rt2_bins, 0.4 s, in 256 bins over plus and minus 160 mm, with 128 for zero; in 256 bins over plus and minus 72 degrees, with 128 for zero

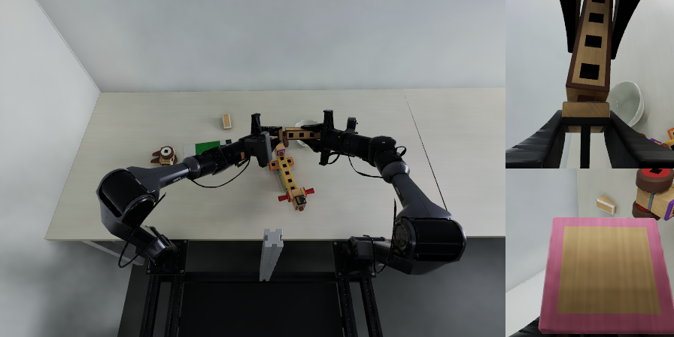R 322 -136 266, 56 70 -43, -58 -3 -81, 31. L 323 -49 259, 57 -78 -26, -57 -15 -81, 30. Camera -170 16 934, 48 1 -88, 2 -100 0

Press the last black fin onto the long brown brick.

0 123 134 129 129 128 132 255 125 118 128 137 128 128 255
